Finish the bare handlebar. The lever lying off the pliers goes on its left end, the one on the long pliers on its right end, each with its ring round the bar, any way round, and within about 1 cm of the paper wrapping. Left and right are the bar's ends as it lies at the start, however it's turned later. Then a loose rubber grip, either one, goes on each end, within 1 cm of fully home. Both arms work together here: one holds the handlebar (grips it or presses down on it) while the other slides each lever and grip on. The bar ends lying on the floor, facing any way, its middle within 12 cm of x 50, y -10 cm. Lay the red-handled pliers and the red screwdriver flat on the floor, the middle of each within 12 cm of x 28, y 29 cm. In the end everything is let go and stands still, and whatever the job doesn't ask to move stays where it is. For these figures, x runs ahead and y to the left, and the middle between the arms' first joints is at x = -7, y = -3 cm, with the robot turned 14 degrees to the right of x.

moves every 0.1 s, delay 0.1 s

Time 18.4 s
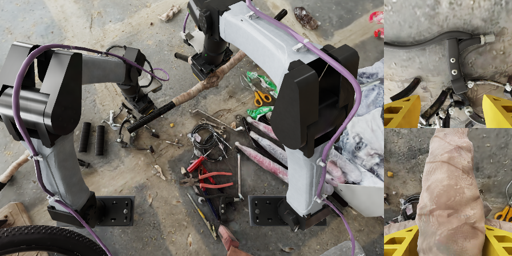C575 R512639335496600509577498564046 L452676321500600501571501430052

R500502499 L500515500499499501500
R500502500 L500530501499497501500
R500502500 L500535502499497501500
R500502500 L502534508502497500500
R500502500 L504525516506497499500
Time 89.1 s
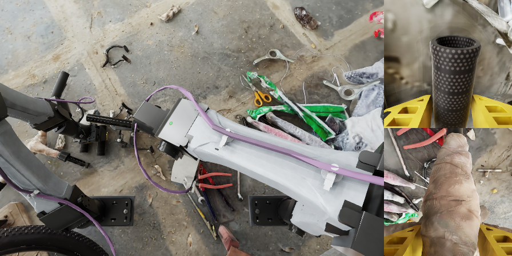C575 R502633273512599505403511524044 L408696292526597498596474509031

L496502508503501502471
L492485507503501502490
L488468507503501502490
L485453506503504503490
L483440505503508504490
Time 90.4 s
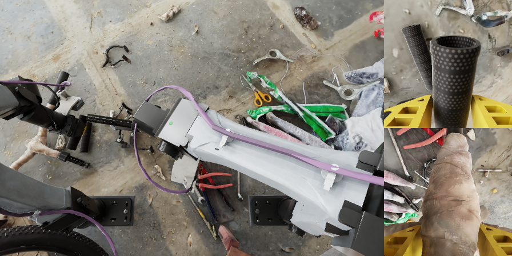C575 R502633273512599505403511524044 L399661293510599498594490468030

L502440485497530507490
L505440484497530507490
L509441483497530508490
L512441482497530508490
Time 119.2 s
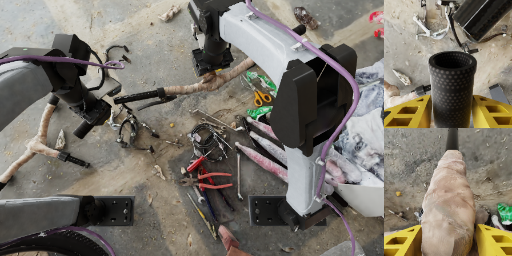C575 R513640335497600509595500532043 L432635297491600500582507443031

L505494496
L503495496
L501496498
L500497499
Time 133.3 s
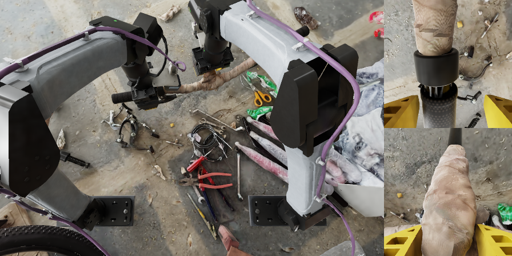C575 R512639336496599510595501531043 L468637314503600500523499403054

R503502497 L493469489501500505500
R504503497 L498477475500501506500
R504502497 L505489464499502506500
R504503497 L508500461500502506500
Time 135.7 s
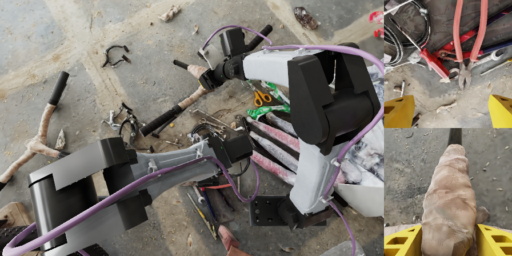C575 R512663343453583531569512572043 L513663257502600496507496400063

R480509517515487518490 L502522499506498503505
R479504517515488518490 L503518502506498502505
R478500519516488519490 L504517502506499502500
R479498519515488518490 L505515503506500502500
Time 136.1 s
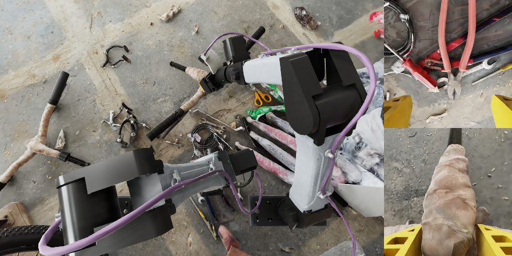C575 R512668344447579531563512576043 L516669252501600495507495400067

R480497516514489517490 L504513505506500501500
R481497515513490517490 L502511507506499501500
R480496515513490517490 L500511508506499502500
R480495515513490517490 L499511508506499502500
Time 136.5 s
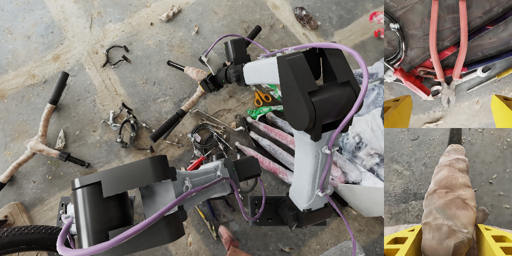C575 R511670345444576531561513579043 L518671250502600495507495400067

R481494515513490516490 L499511508506500502500
R481493515513490516490 L498511508506500502500
R481491515513491516490 L498509510506500502500
R481489516513492516490 L497507512507500502500
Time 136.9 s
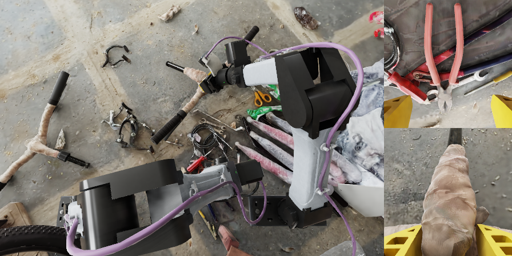C575 R511672345442576531559513580043 L519672248502600495507495400067

R481488516513492515490 L495506513506500502500
R481488515512492515490 L494506513506500502500
R482489514512493515490 L494506513506500502500
R482488513511493514490 L494506513506500502500
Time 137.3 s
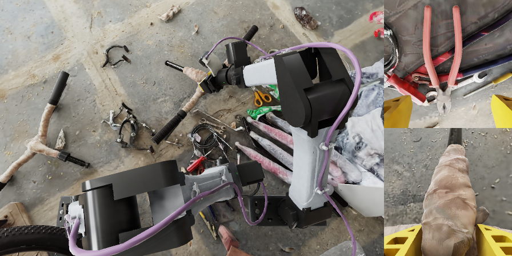C575 R511673345439573531557513581043 L520673248502600495507495400067

R483484514511494513490 L493506513506500502500
R483478514511494511490 L493505512506500503500
R484475515511495510490 L493503509505500502500
R487477515511496508490 L494503506503500502500
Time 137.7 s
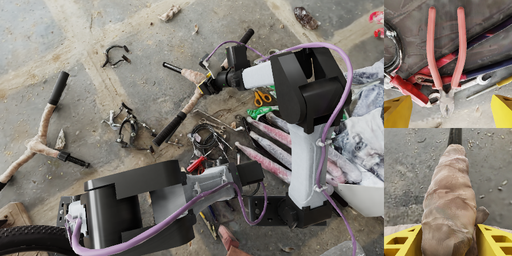C575 R509674345435570530554515582043 L520674250502600499507498400067

R490481514509497506490 L495502504
R493484512508499504490 L495502502
R496488510506500503490 L495502500
R498492507504500501490 L496501499
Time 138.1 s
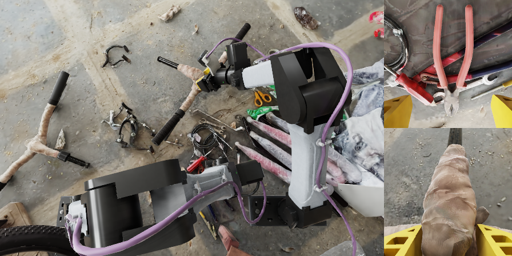C575 R507670348431564533552513585043 L519674251501600500507500400067

R499496503 L498501499
R500497502 L499500499
R500498501
R500498501
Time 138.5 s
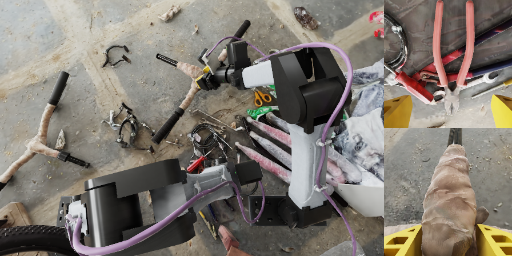C575 R506670349430563533551512585043 L518674251500600500507500400067

R500498501
R500498501
R500498501
R500498501
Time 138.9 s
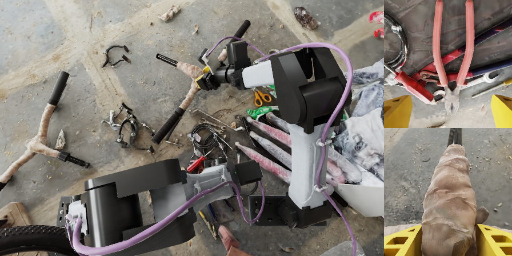C575 R506669349430563533551512585043 L518674251500600500507500400067

R498505514501501500490 L491508499500501500500
R495511528501501501490 L482515497500502501500
R494516534 L479519497
R494526533500500501490 L489520499
R495535526496500501490 L500522501501501497500
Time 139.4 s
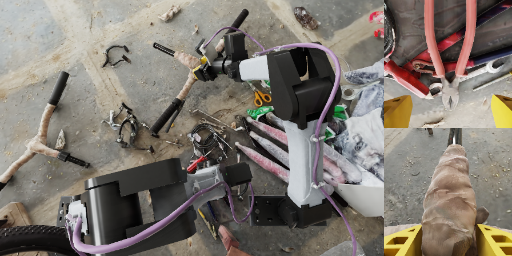C575 R503667362429558539551506586043 L510679249497600499505500400067

R497538516493500500490 L505519502501501496500
R488538509492501499490 L505522502501501497500
R477532505491501499490 L506524502501500497500
R467528507493501499490 L505525501501500497500
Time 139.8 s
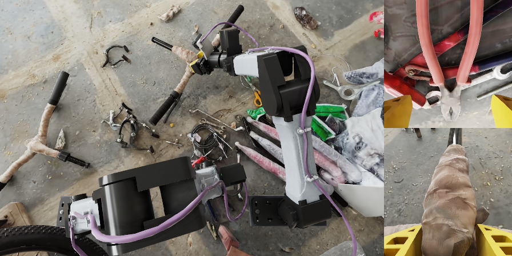C575 R500675369428559538551508585042 L510687249497600500505500400067

R463523508495501499490 L505522501
R468519502496501499490 L506514501501500497500
R474520500496502498490 L506511501501500497500
R483524501495503497490 L505509501
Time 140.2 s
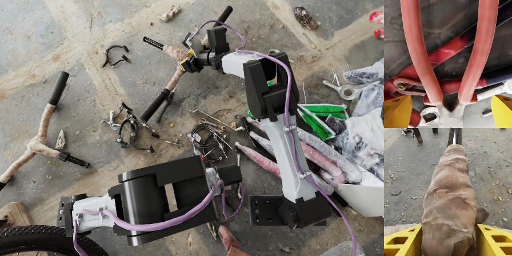C575 R487677372426557535548509587042 L510693249498600500505500400067

R489526504495504497490 L503509500
R495527504495505496490 L502508500
R498528501494506496490 L502505500
R499529500494506495490 L502503500
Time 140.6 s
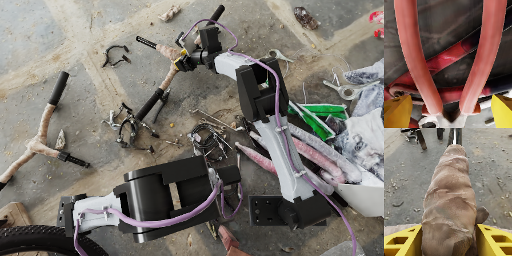C575 R484678375425556535548509588042 L510695249499600500505500400067

R498530498494505495490 L502502500
R497531497494505495490
R498532496494505495490
R498532496494505495490
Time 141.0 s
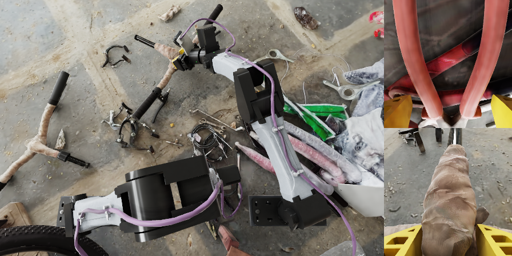C575 R481678376424555535547509588042 L510696249500600500505500400067

R501531496494505494490
R503531495494505494490
R505530494494505494490
R506529494494505494490
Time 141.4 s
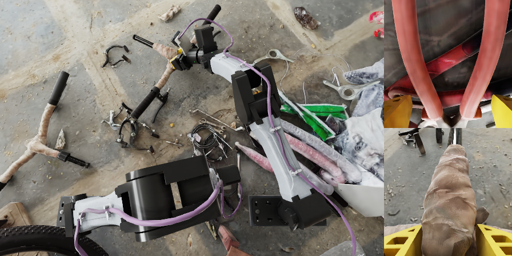C575 R480679376424555535547509588042 L510696249500600500505500400067

R506529494494505494490
R506529494494505494490
R506529493494505494490
R508528493494504495490
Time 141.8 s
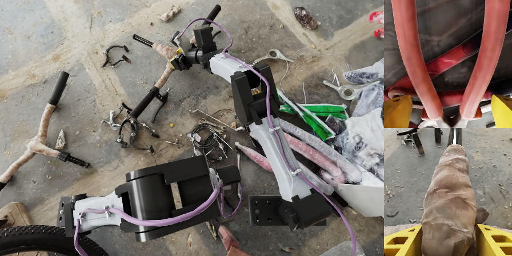C575 R479679377425555537549508587042 L510696249500600500505500400067

R509527492494504495490
R510525492494503496490
R509525491494502496490
R508524490494501497490
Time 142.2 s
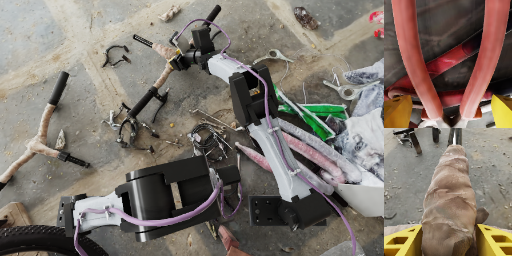C575 R479680377427556538550507586042 L510696249500600500505500400067

R508523490494501497490
R508521490493501497490
R507517490491502499490
R506513491490502500490
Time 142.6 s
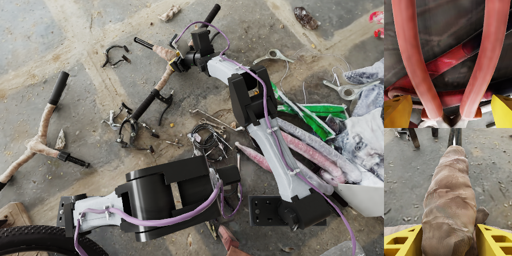C575 R479682377428557539549503587042 L510696249500600500505500400067

R506513491490502500490
R505513491491502500537 L501499500500500500460
R505513491491502500537 L501499500500500500460
R513506487492501499531 L500484500500500500460
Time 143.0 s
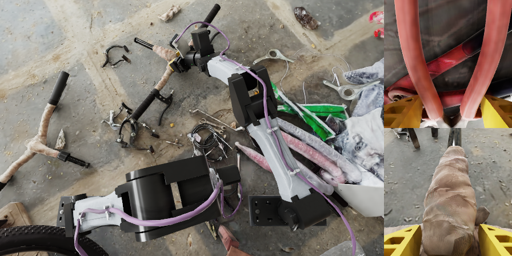C575 R481685374427559536553514584077 L510696250500600500505500400048

R519494488500499497500 L499470500500500500460
R516481492505497497500 L499463500500500500460
R512450506514496500500 L494451503500498500490
R508428518521495502500 L491445507500495498490
